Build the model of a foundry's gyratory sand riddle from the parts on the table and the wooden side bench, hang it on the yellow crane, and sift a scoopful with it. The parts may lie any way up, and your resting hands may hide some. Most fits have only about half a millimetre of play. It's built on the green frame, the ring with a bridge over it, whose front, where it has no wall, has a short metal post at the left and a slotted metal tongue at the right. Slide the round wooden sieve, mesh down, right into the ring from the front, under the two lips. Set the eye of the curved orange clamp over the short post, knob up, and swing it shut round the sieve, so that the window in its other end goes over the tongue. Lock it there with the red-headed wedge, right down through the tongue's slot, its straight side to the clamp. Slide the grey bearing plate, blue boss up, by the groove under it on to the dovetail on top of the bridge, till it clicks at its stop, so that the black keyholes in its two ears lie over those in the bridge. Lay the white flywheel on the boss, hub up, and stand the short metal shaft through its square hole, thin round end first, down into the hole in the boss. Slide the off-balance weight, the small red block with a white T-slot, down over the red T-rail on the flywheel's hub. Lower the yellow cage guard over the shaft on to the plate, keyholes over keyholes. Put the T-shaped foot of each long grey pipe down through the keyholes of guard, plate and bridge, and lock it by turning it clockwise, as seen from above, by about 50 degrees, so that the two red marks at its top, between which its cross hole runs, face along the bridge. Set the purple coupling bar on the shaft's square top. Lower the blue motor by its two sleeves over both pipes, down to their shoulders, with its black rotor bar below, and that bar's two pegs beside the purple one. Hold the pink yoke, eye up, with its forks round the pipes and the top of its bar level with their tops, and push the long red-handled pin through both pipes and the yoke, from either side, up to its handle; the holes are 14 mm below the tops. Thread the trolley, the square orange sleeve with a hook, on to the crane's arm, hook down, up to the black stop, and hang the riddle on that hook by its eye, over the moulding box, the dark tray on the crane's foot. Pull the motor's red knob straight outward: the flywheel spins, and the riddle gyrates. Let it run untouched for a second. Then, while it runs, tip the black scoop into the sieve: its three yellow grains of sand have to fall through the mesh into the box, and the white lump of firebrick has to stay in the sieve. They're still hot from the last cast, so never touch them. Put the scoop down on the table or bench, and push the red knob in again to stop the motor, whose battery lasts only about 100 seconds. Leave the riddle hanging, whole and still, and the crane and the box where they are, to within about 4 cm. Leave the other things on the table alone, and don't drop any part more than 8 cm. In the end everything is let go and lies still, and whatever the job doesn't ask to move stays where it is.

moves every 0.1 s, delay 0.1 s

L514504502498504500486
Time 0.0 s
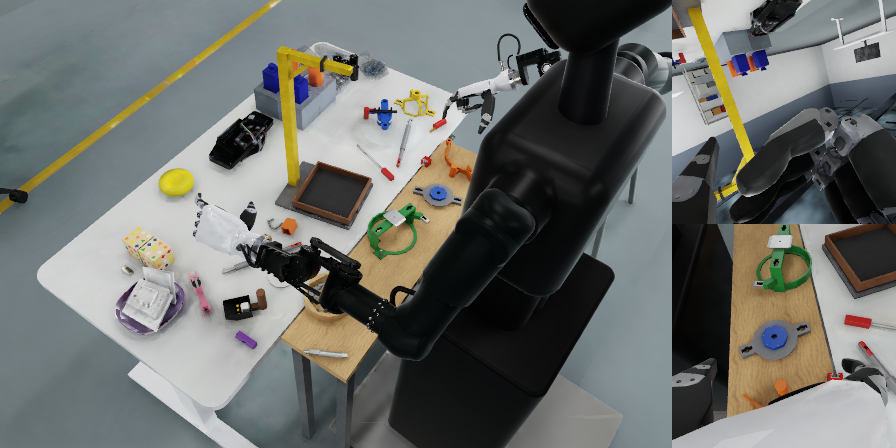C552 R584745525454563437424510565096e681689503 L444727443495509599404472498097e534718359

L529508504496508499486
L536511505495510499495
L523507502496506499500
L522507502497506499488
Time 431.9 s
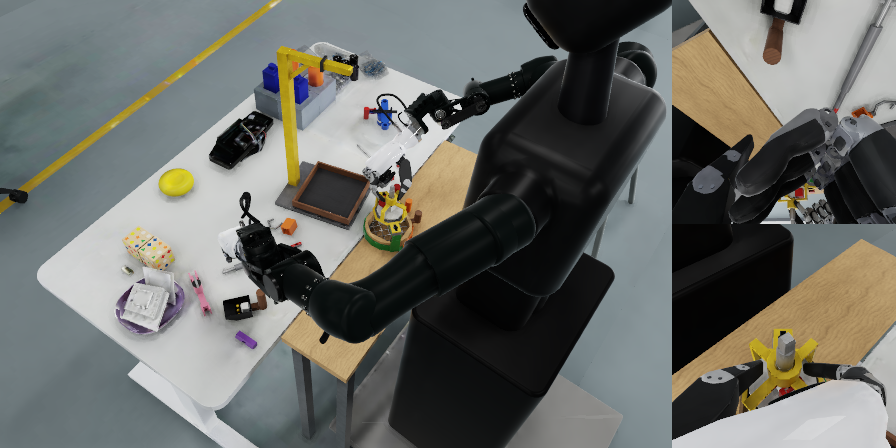C552 R536755469514561422402498481032e620700514 L464748418542588522448504585049e506669342

L488515476494492507511
L488520475492491508510
L492518479493493506506
L494520482494493507500
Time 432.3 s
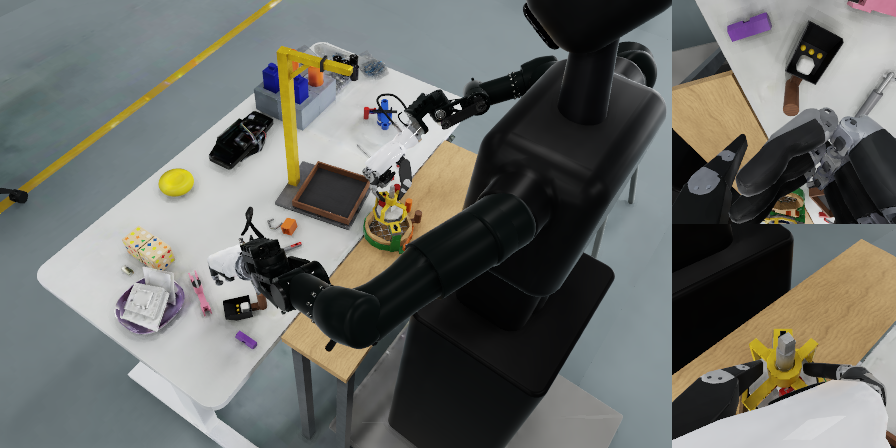C552 R536755469514561422402498481032e620700514 L458755408530594517437506577058e508669340

L494525480493491509500
L499523484494493506500
L500522486495494506500e503517500
L499522485495493507500e504519501
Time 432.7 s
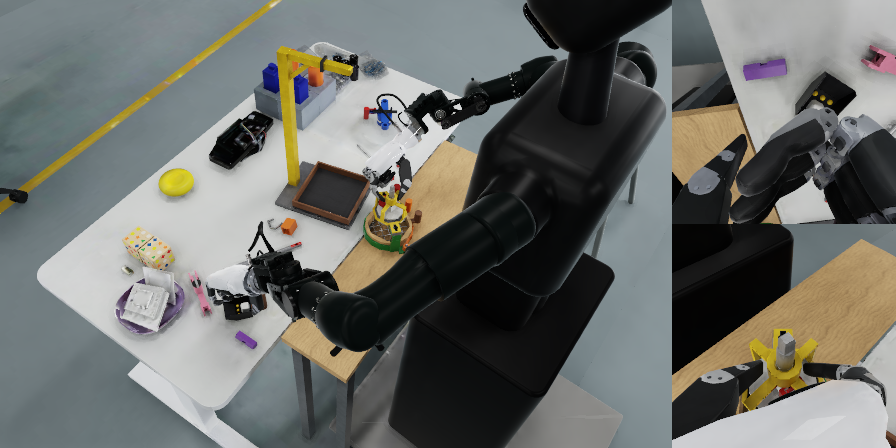C552 R536755469514561422402498481032e620700514 L455763401517598511428505569058e508673340

L502523486495493505500
L501514492497496504500
L501512493498497504500
L500512492497496504500
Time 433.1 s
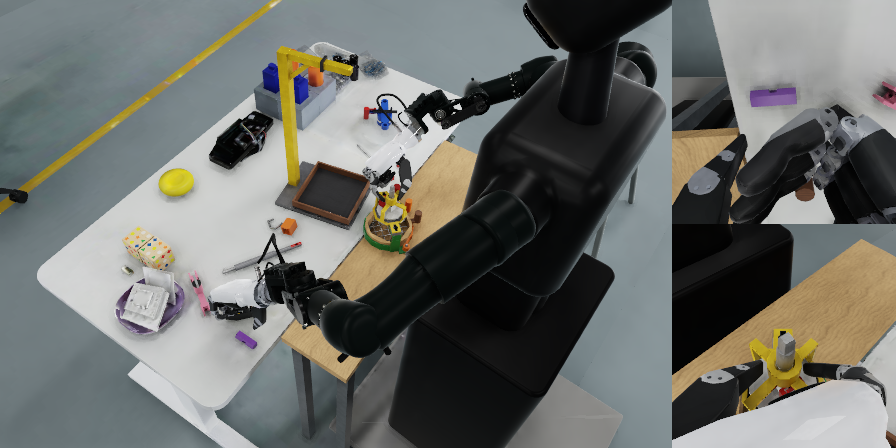C552 R536755469514561422402498481032e620700514 L455770396508599506423502563058e509679341

L502512493497496503500
L501509495498497503500
L501508495498498502500
L501507495498498502500
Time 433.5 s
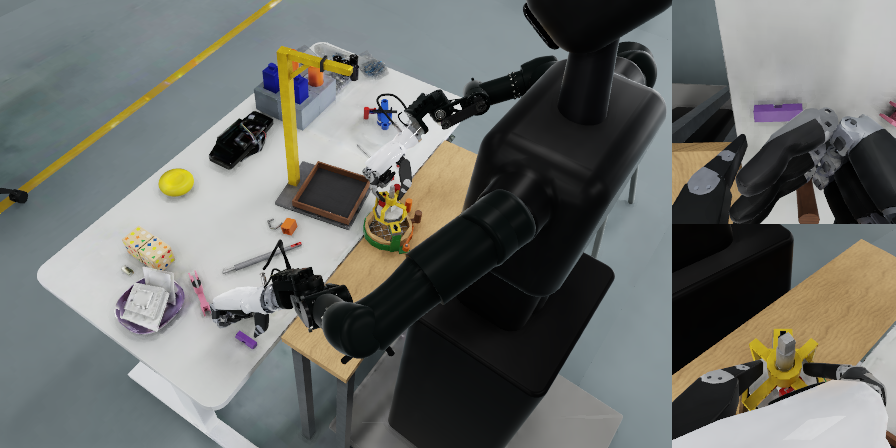C552 R536755469514561422402498481032e620700514 L455774393503600503419501559058e510682342

L500506495498498502500
L501507496498498502500e506512499
L500506497e507512498
L502504497
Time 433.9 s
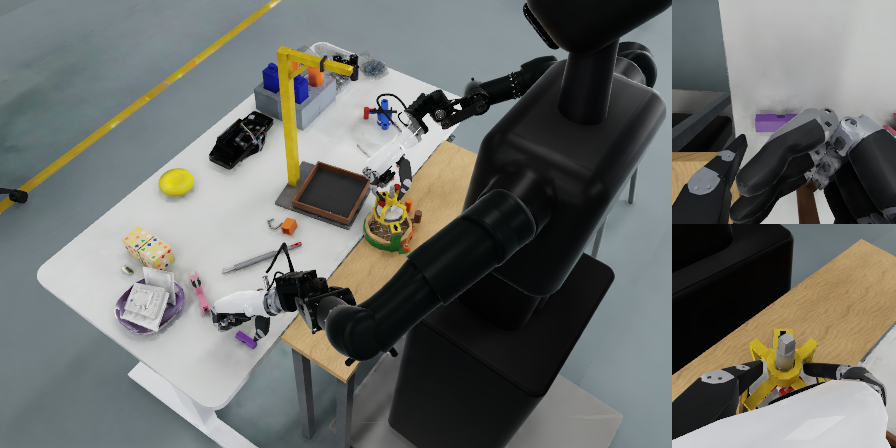C552 R536755469514561422402498481032e620700514 L455776392500600500418500557058e511685342

L501501499
hold
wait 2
L500503500
L500506500
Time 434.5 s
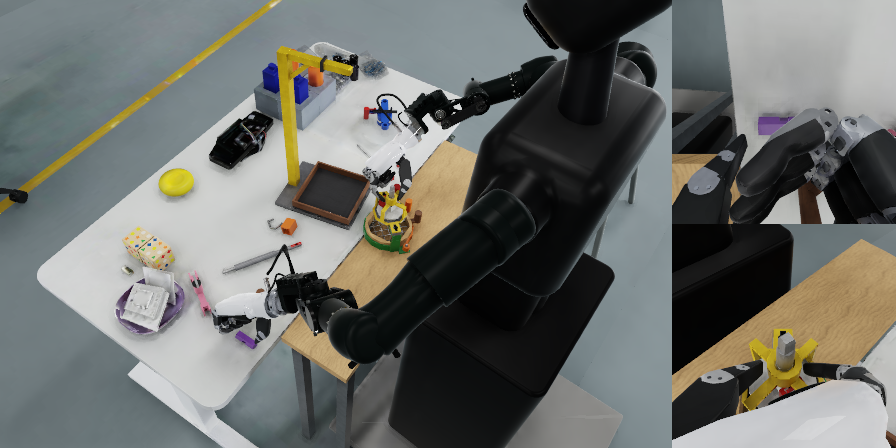C552 R536755469514561422402498481032e620700514 L455777391500600500418500557058e511686342

L500507500
L501507500
L501508499
L501507499e506510499
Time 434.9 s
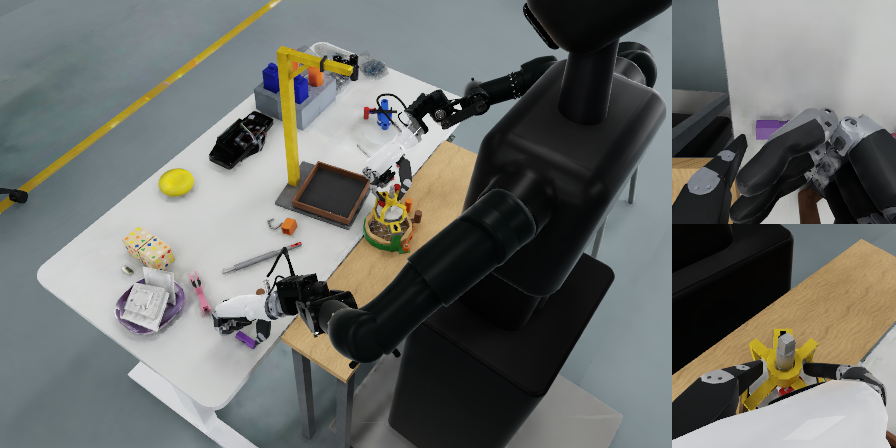C552 R536755469514561422402498481032e620700514 L455779391500600500418500557058e512688343

L501507500e507511499
L501509499
L501508499
L500507500
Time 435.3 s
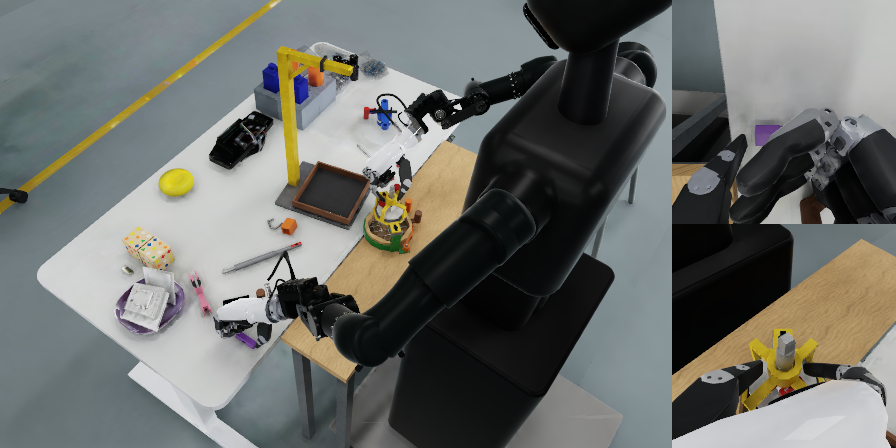C552 R536755469514561422402498481032e620700514 L455782391500600500418500557058e514691343

L501507500
L501507500
L501504500e505507499
Le505506498
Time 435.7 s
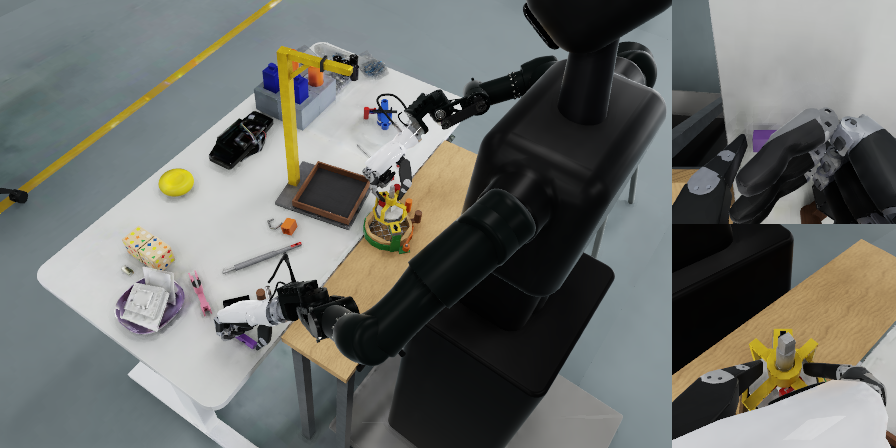C552 R536755469514561422402498481032e620700514 L455784391500600500418500557059e514693344

hold
hold
hold
hold
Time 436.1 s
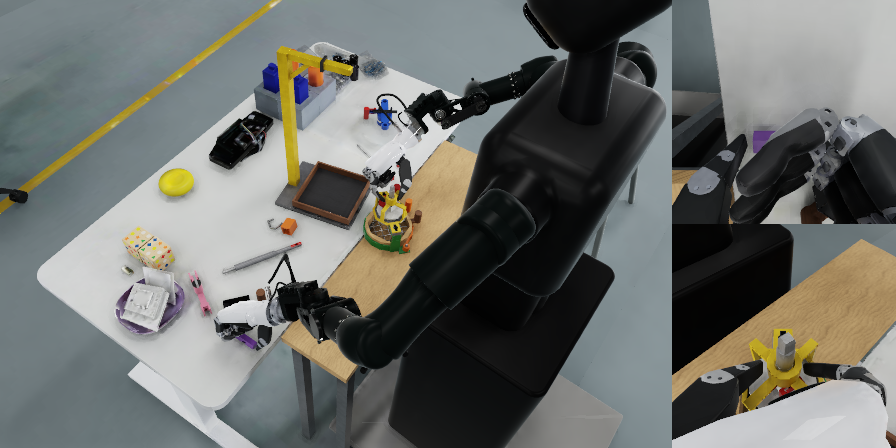C552 R536755469514561422402498481032e620700514 L455784391500600500418500557059e515694343

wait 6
L499500500500500500460
L499500500500500500460
L500500500500500501460
L500500500500500501460
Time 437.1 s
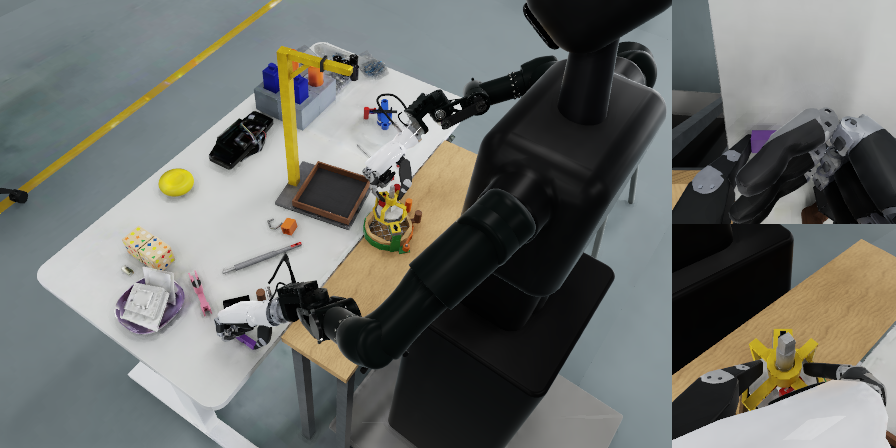C552 R536755469514561422402498481032e620700514 L455784391500600500418500557048e515694343

L500500500500499500460
L500490501
L500480501
L498474499
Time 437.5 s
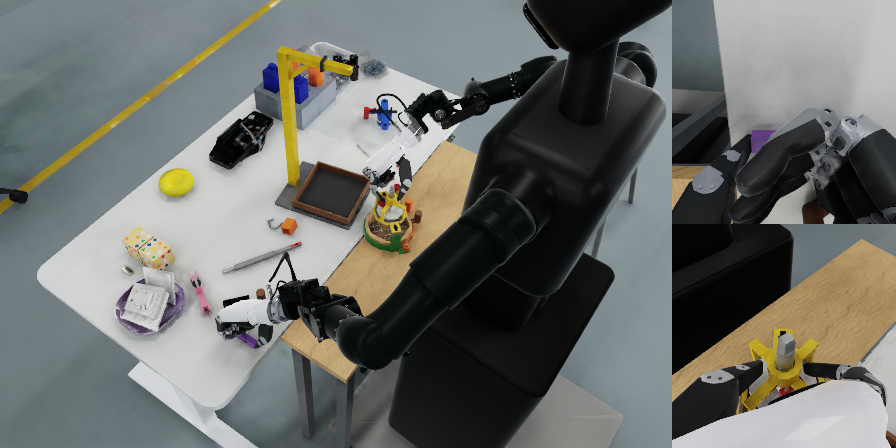C552 R536755469514561422402498481032e620700514 L456782391500600500417500556048e515693343

L498473499
L498483499
L498493500e504501496
Le504504497
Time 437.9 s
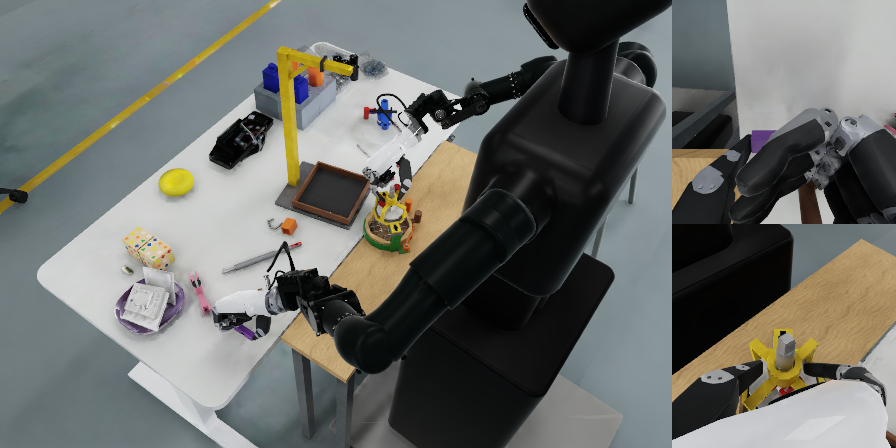C552 R536755469514561422402498481032e620700514 L455774391500600500418500557048e514688339

hold
hold
hold
hold
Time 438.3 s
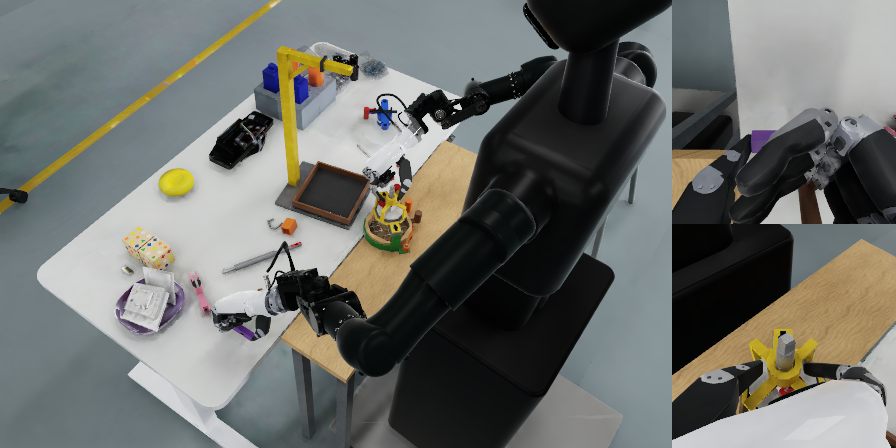C552 R536755469514561422402498481032e620700514 L455774391500600500417500556048e515689339

hold
R500497505
R499493509
R497491514
R496490514
R497490514
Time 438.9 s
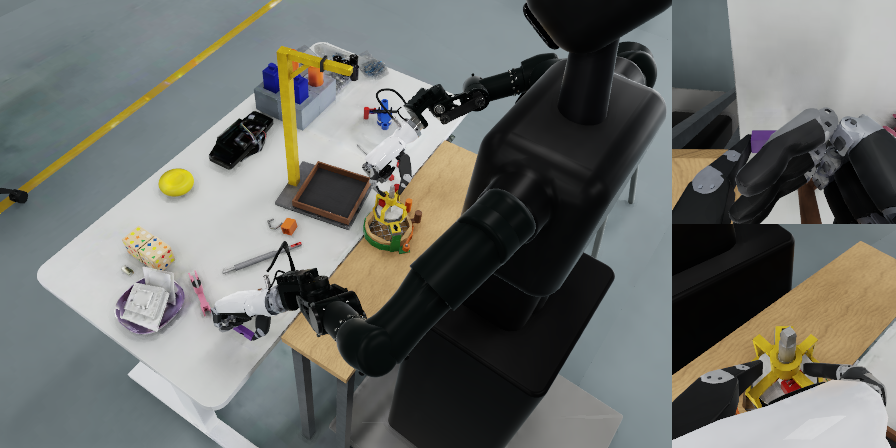C552 R536753472515560421402498480032e620699515 L455774391500600500417500556048e515689339

R497490514
R502490514502502502500
R507489514503503503500
R512491512503503502500
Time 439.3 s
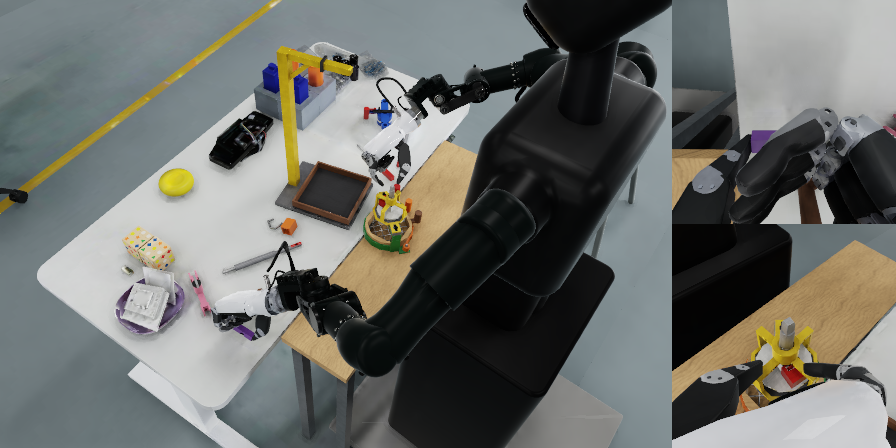C552 R536749476513562422402497482032e622696517 L455774391500600500417500556048e515689339

R512493511503503502500
R512494510503503502500
R512494510502503502500
R508497507
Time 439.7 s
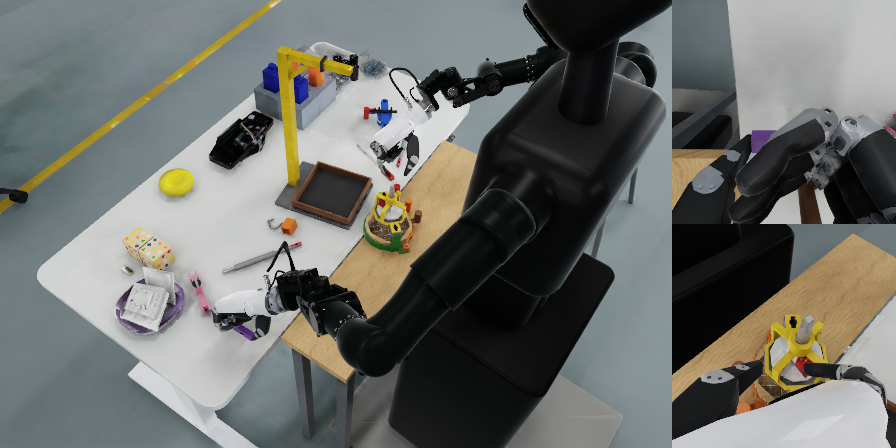C552 R540745480508565424401494485032e629694520 L455774391500600500417500556048e515689339

R508497507502502501500
R509495507502503502500
R511494509502503502500
R512494509503503501500e516489506
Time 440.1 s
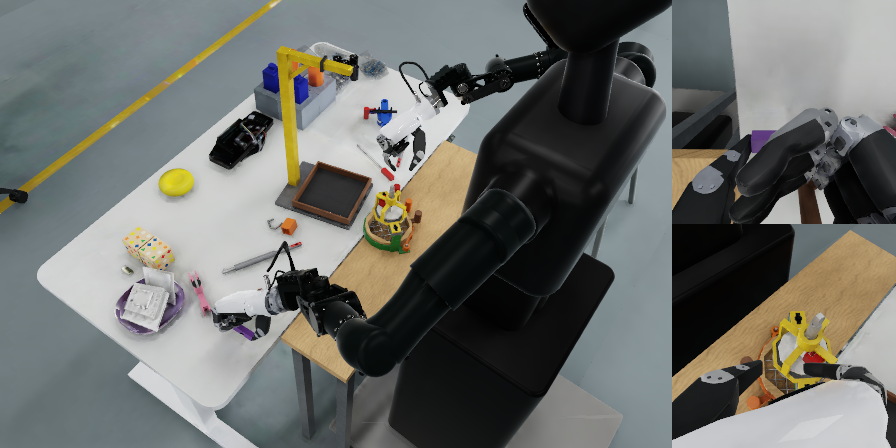C552 R543743483503567426401492488032e635692521 L455774391500600500417500556048e515689339

R512493509503503501500e516488506
R512493510503502502500
R511494510503503502500
R512495510503503501500
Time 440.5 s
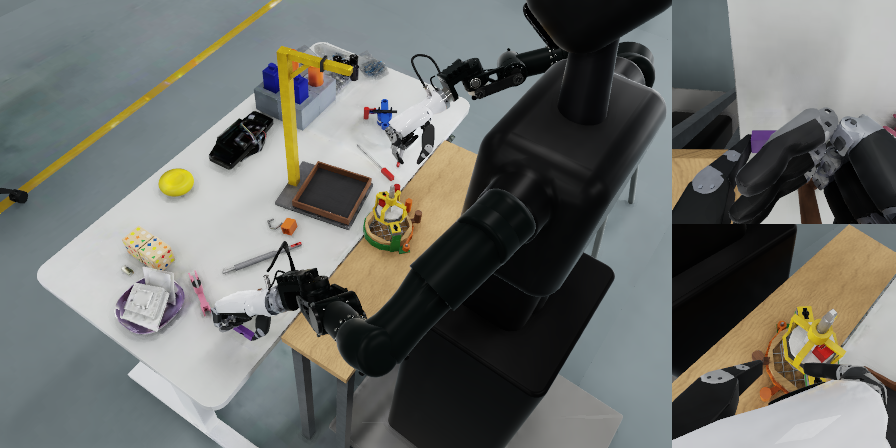C552 R548740486499569428401490491032e641689523 L455774391500600500417500556048e515689339

R512494509502503501500
R512493510502503501500
R512494509502503501500
R511494509502503501500
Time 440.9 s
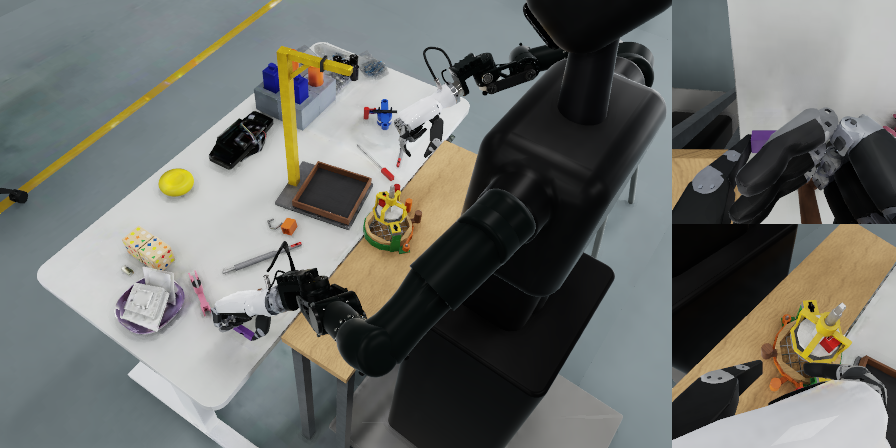C552 R552738489495572430401488495032e647685523 L455774391500600500417500556048e515689339

R512494509502502501500
R512494510502502501500
R512494509502503501500
R512494509503503501500
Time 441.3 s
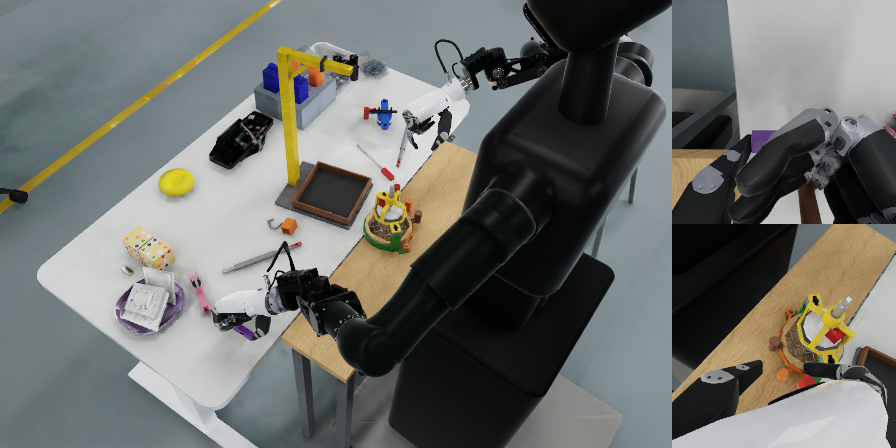C552 R556735492491573432401486497032e653682523 L455774391500600500417500556048e515689339

R512494509502503501500
R512494509502503501500
R512494509502503500500
R512494509502503500500
